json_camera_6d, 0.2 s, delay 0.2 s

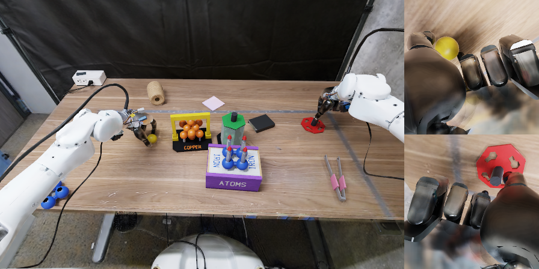R 465 -77 847, 0 69 73, -55 61 -57, 38, tips -24 -136 242, -22 -187 243, -3 -138 146, 20 -138 142, 36 -148 131. L -200 16 819, 7 68 73, 1 -73 68, 47, tips -33 139 231, -33 194 232, -6 148 137, 11 154 131, 27 162 117. Camera 631, -1 -68 -73
{"right": {"position": [0.465, -0.077, 0.847], "rotation": [0.832, 0.402, -0.382, -0.554, 0.607, -0.569], "gripper": 0.038, "thumb": [-0.024, -0.136, 0.242], "index": [-0.022, -0.187, 0.243], "middle": [-0.003, -0.138, 0.146], "ring": [0.020, -0.138, 0.142], "little": [0.036, -0.148, 0.131]}, "left": {"position": [-0.200, 0.016, 0.819], "rotation": [-0.998, 0.040, 0.053, 0.006, -0.733, 0.680], "gripper": 0.047, "thumb": [-0.033, 0.139, 0.231], "index": [-0.033, 0.194, 0.232], "middle": [-0.006, 0.148, 0.137], "ring": [0.011, 0.154, 0.131], "little": [0.027, 0.162, 0.117]}}

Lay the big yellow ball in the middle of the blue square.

{"right": {"position": [0.465, -0.077, 0.847], "rotation": [0.832, 0.403, -0.382, -0.555, 0.606, -0.570], "gripper": 0.041, "thumb": [-0.024, -0.137, 0.241], "index": [-0.022, -0.187, 0.242], "middle": [-0.003, -0.138, 0.146], "ring": [0.020, -0.138, 0.142], "little": [0.036, -0.148, 0.131]}, "left": {"position": [-0.200, 0.016, 0.820], "rotation": [-0.998, 0.040, 0.054, 0.007, -0.734, 0.680], "gripper": 0.026, "thumb": [-0.031, 0.145, 0.230], "index": [-0.032, 0.190, 0.231], "middle": [-0.006, 0.148, 0.137], "ring": [0.011, 0.154, 0.130], "little": [0.027, 0.162, 0.117]}}
